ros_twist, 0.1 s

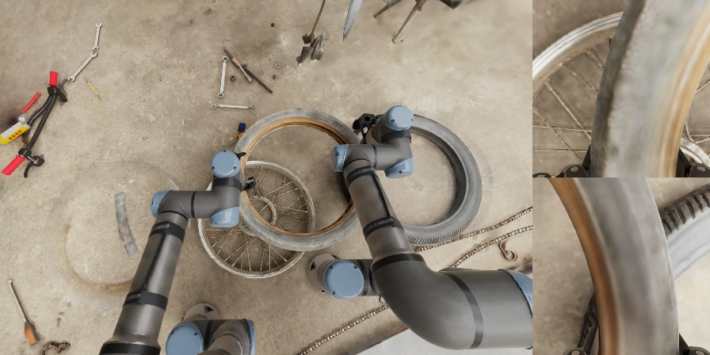R 372 -531 136, 2 -1 -100, -5 -100 0, 61. L 402 -38 138, -1 0 -100, -6 -100 0, 65. Camera 163 -61 1051, 27 -10 -96, -35 -94 0

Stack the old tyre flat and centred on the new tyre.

right_twist: {linear: {x: -0.016, y: -0.059, z: 0.000}, angular: {x: 0.00, y: 0.00, z: 0.00}}
right_gripper: {position: 0.021}
left_twist: {linear: {x: -0.018, y: -0.054, z: -0.001}, angular: {x: 0.00, y: 0.00, z: 0.00}}
left_gripper: {position: 0.026}
